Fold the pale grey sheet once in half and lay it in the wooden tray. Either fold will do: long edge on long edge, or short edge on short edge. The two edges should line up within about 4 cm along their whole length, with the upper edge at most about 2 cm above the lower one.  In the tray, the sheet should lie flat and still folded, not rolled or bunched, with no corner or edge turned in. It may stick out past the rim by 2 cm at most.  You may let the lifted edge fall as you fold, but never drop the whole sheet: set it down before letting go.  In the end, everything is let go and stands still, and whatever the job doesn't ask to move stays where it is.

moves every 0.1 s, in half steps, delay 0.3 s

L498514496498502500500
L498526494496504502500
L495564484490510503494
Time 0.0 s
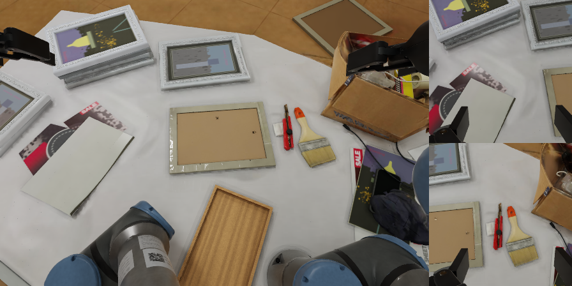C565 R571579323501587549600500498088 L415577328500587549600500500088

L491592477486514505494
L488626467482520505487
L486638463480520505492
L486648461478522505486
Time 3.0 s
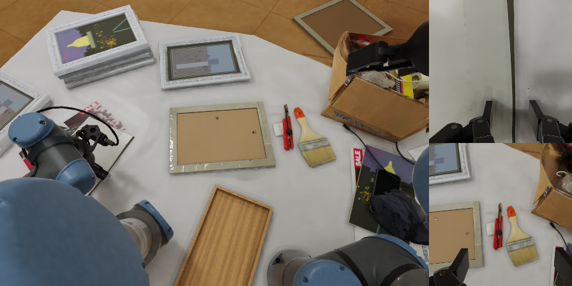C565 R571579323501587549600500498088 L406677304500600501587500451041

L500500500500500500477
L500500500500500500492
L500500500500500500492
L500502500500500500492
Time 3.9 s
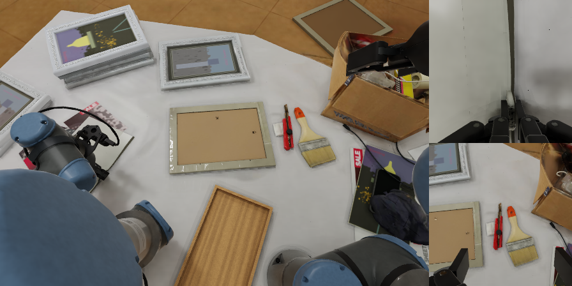C565 R571579323501587549600500498088 L406677304500600500587500451009

L459408520
L455410523
L450420525
L444436529
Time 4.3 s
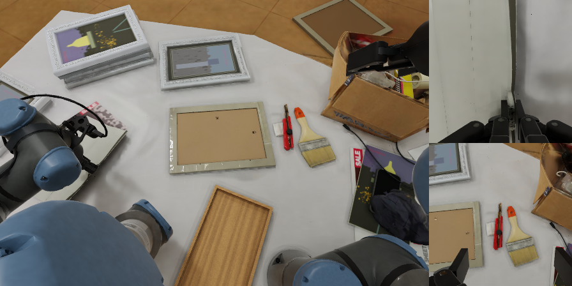C565 R571579323501587549600500498088 L401666306500600500587500451009

L438444532
L434466536
L434482536
L432506536
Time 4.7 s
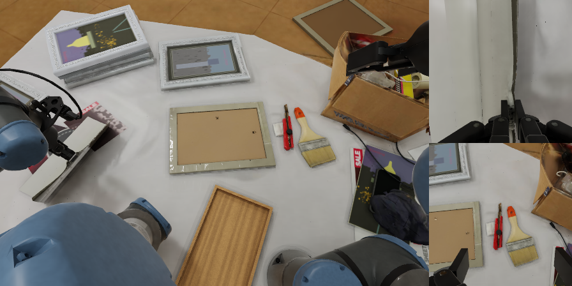C565 R571579323501587549600500498088 L392652311500600500587500451009

L432516538
L432532538
L434538536
L436544534
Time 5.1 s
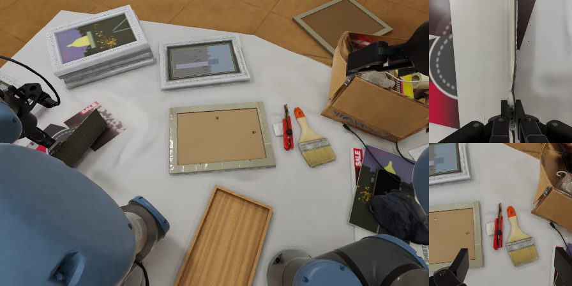C565 R571579323501587549600500498088 L380650317500600500587500451009

L438546532
L448540529
L457536523
L471524516
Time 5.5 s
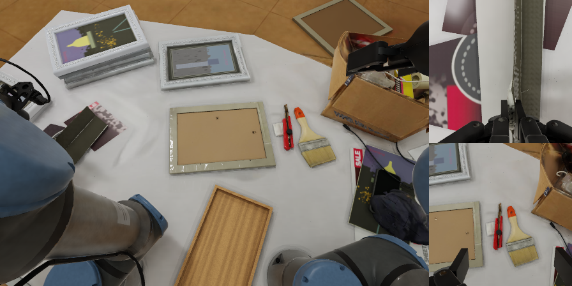C565 R571579323501587549600500498088 L368656324500600500587500451009

L479518511
L490506505500500500532
L494502502500500500532
L498498500500500500532
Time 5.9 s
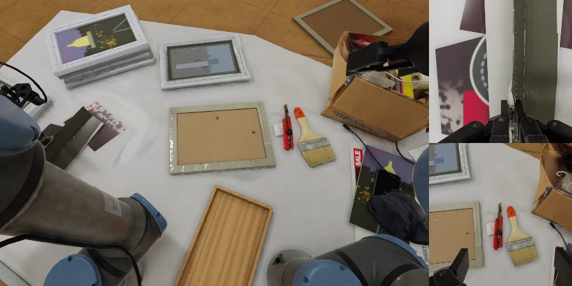C565 R571579323501587549600500498088 L361662328500600500587500451009

L498498500500500500520
L500498500500500500507
hold
hold
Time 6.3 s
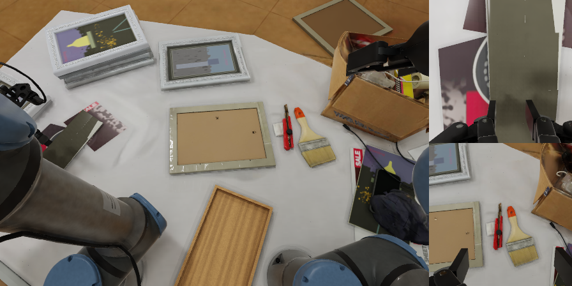C565 R571579323501587549600500498088 L360663328500600500587500451037

hold
hold
hold
hold
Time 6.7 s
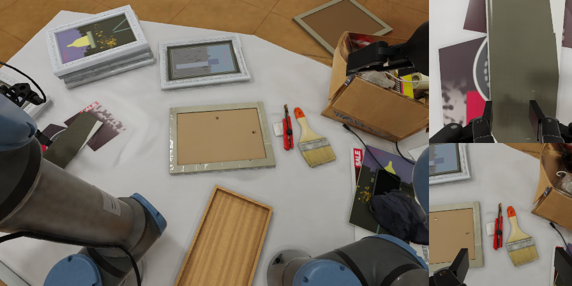C565 R571579323501587549600500498088 L360663328500600500587500451041

hold
L496508502
L494514504
L483532509
L479544513
L477554513
L479556513
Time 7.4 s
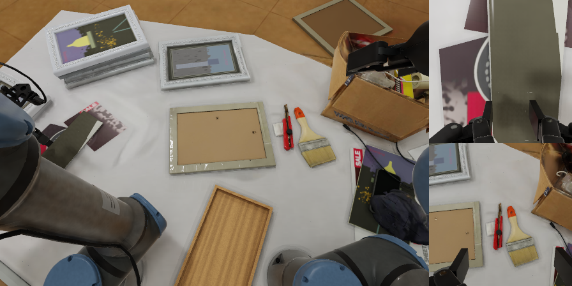C565 R571579323501587549600500498088 L360664329500600500587500451041

L488548507
L496540502
L500524498
L500518500
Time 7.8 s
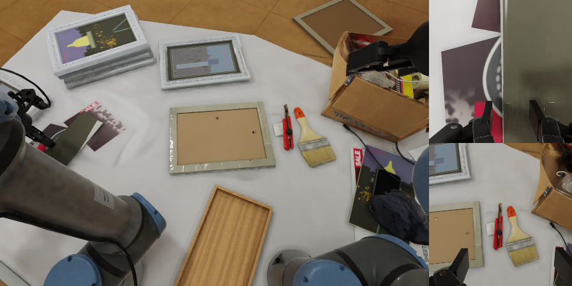C565 R571579323501587549600500498088 L356673331500600500587500451041

L500510500500500498460
L500506500500500498460
L502506498500500498460
L502502496500500500476
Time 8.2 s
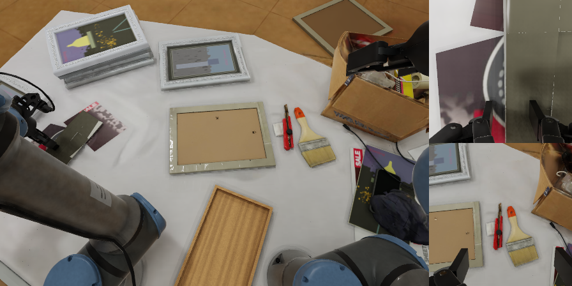C565 R571579323501587549600500498088 L355677331500600500587500451041

L502506498500500500492
L506494492500500500492
L504500496500500500492
L502498496
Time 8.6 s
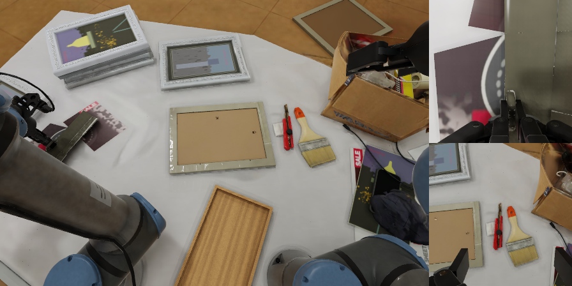C565 R571579323501587549600500498088 L356677331500600500587500451009

hold
hold
hold
L502494500
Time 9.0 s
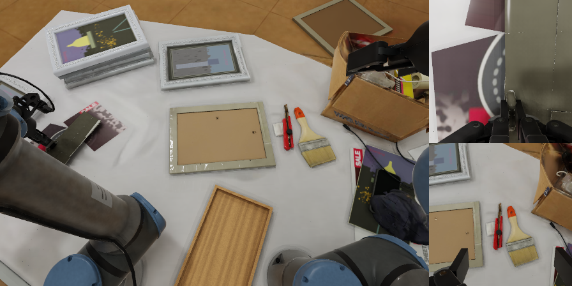C565 R571579323501587549600500498088 L356676330500600500587500451009

L502484498
L508462496
L510444497
L525424489
L535416482
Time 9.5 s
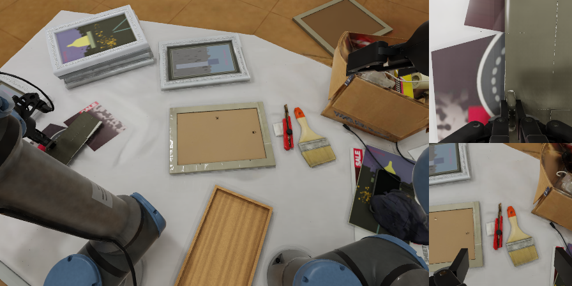C565 R571579323501587549600500498088 L357675330500600500587500451009

L548418475
L550428473
L539450478
L527466486
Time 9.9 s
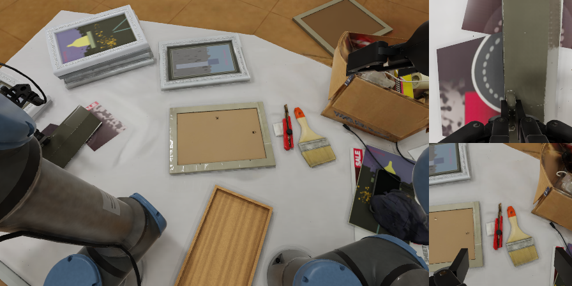C565 R571579323501587549600500498088 L361661328500600500587500451009

L512486495
L506494498
hold
hold
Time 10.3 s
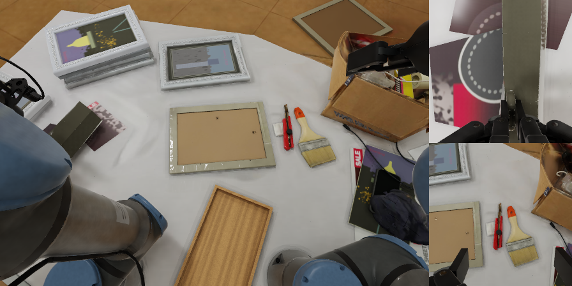C565 R571579323501587549600500498088 L368653324500600500587500451009

hold
hold
hold
L512498499
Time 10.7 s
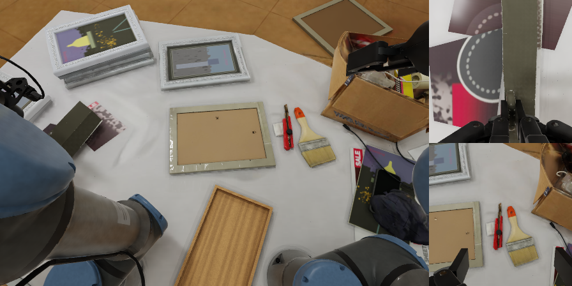C565 R571579323501587549600500498088 L368652324500600500587500451009

L524498495500498498492
L557494489498498496492
L579492485498498494492
L615488481496498494492
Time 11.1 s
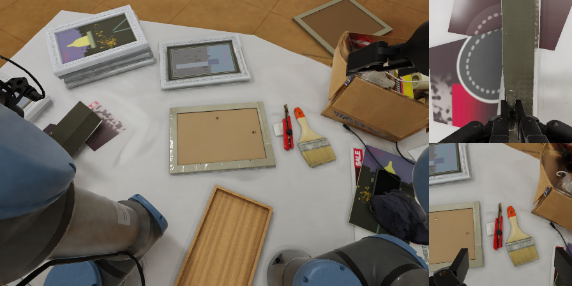C565 R571579323501587549600500498088 L369652324500600500587500451009

L634486476496498492492
L654484473494496492492
L656484471496496492492
L658486473496496492492
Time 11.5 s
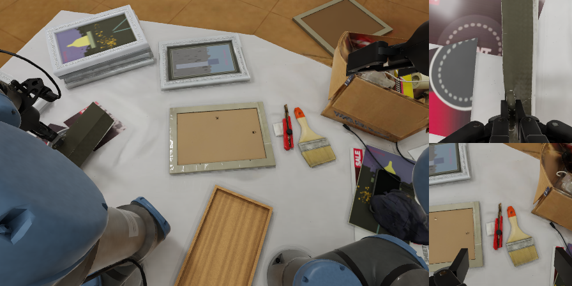C565 R571579323501587549600500498088 L384651321504600498588496453009

L656486473497498490492
L658484471495498490492
L658484471495496490492
L660484467497496490492
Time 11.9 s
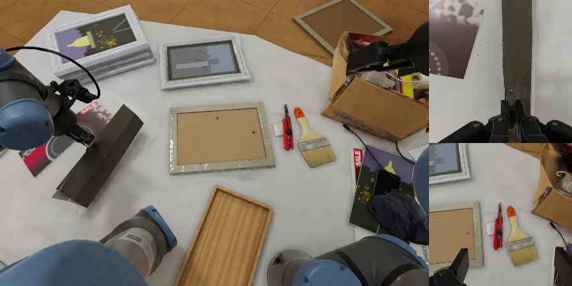C565 R571579323501587549600500498088 L412648316509600496589490455009

L658486465497496490492
L655486453495496490492
L651488447495496490492
L644488432495496490492
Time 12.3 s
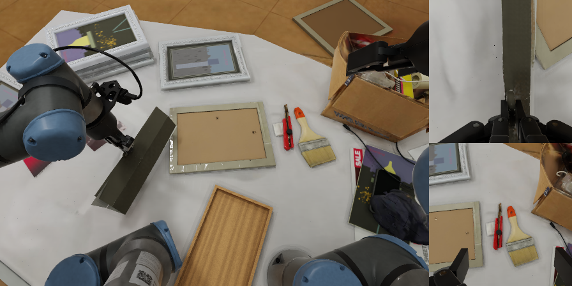C565 R571579323501587549600500498088 L441645311515599494589483457009

L639490426495498488492
L623492413495498488492
L610496406495500490492
L590498393496500492492
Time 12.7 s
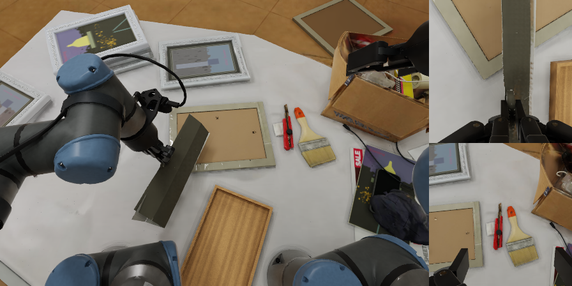C565 R571579323501587549600500498088 L468643301522597491588476460009

L581500387495500490492
L564502374497500490492
L554504367495500490492
L547504357497500490492
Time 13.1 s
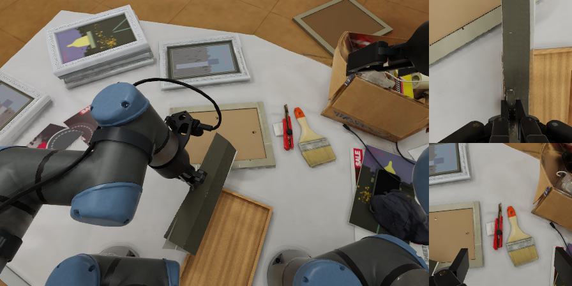C565 R571579323501587549600500498088 L488642284528595488587469461009

L547506351495500490492
L540520360495500490492
L536534374495500490492
L523558423498500494492
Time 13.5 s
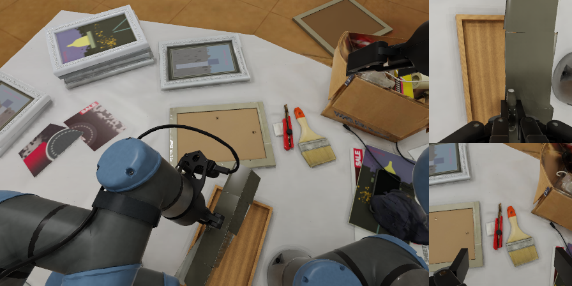C565 R571579323501587549600500498088 L498642260535593486584463462009

L512570459
L496578492
L488578499
L479566509
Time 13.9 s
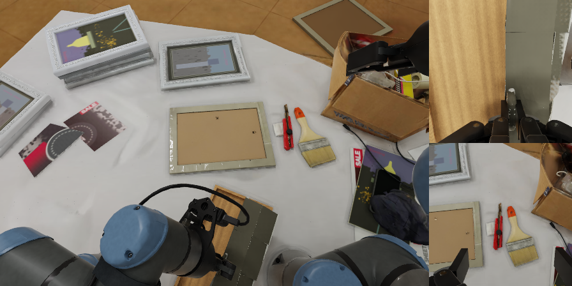C565 R571579323501587549600500498088 L504649240539591484582458462009

L475554511
L471540512502500506492
L471538510503500512492
L471536510509500523492
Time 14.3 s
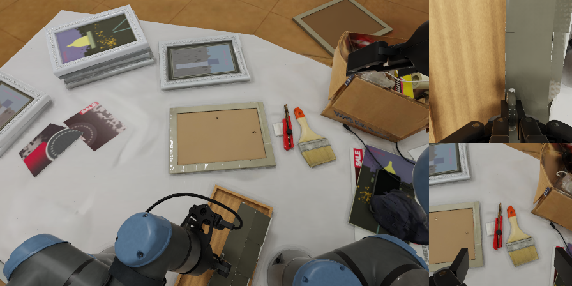C565 R571579323501587549600500498088 L501662240539591484582458462009

L473536508510500527492
L480530505512500531492
L484524505512500531492
L492514504511500525492
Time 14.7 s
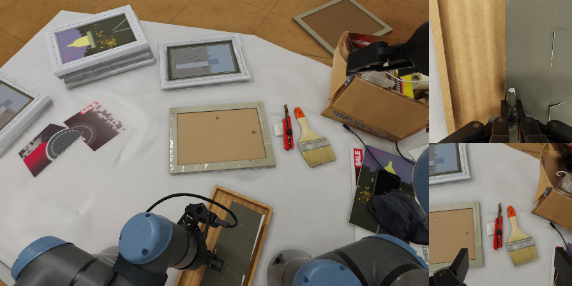C565 R571579323501587549600500498088 L496669243531594488586467461009

L494510504507500516492
L498504500504500508492
hold
hold
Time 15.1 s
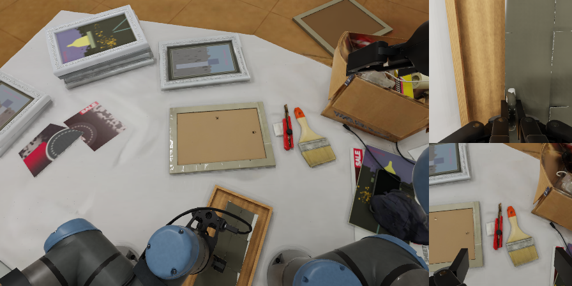C565 R571579323501587549600500498088 L494673243514599494590485459009

hold
hold
hold
hold
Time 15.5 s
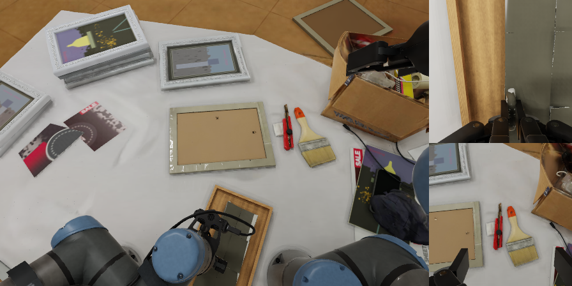C565 R571579323501587549600500498088 L493674243511599495590488459009

L500500502500500500520
L500500502500500500520
L500500500500500500520
L500498500500500500510
L500490500
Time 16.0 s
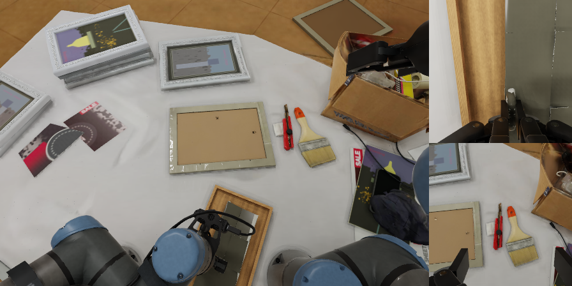C565 R571579323501587549600500498088 L493673243511599496590488459014

L500480500
L500458500
L500442500
L506398502502500502519
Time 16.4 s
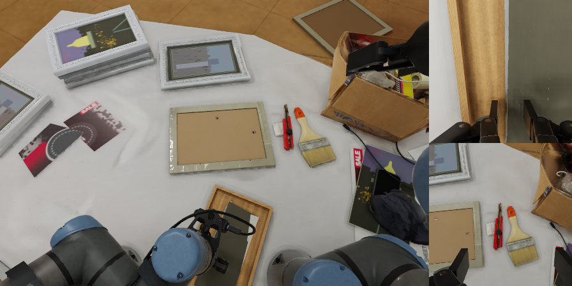C565 R571579323501587549600500498088 L493672244511599496590488459029

L512366505504500508519
L518342507505500510539
L518346507503500512526
L516362505503500510536
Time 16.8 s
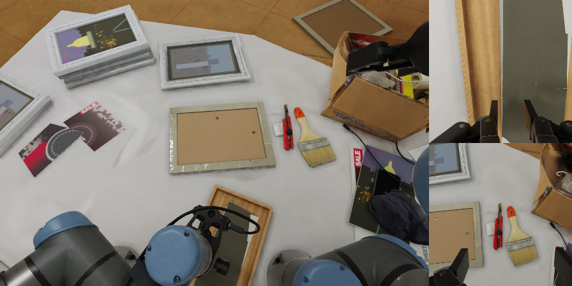C565 R571579323501587549600500498088 L494659244510599496591489459035

L514376505503500510523
L510416503504500506520
L506442502502500504510
L502480500500500502505
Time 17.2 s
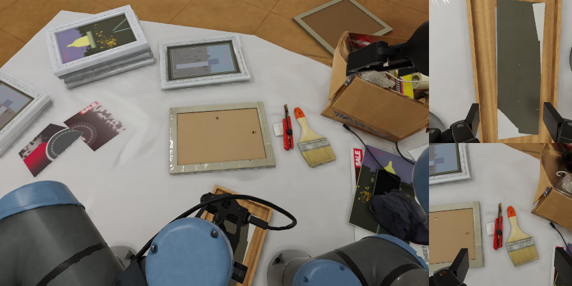C565 R571579323501587549600500498088 L497632245503600499591496459073

L500490500
hold
hold
hold
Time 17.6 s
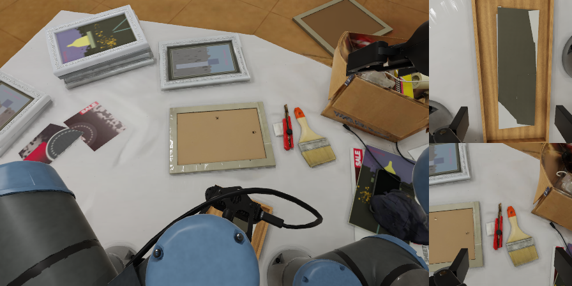C565 R571579323501587549600500498088 L498622246501600500591499459088

hold
hold
hold
hold
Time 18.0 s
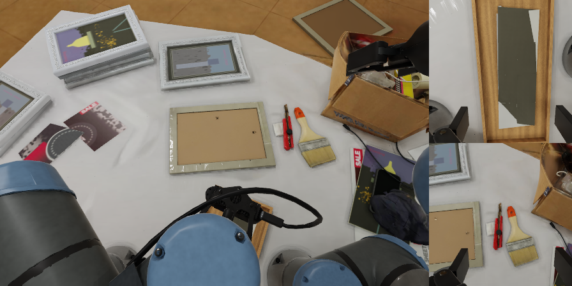C565 R571579323501587549600500498088 L498622246501600500591499459088

hold
hold
hold
hold
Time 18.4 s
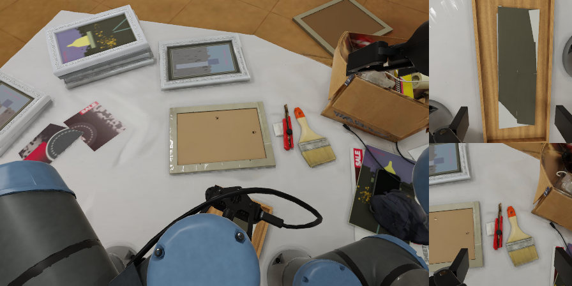C565 R571579323501587549600500498088 L498622246501600500591499459088

hold
hold
hold
hold
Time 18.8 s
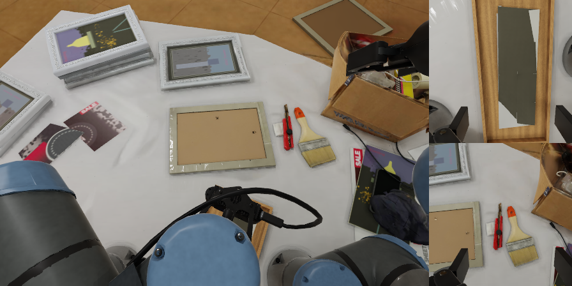C565 R571579323501587549600500498088 L498622246501600500591499459088

done
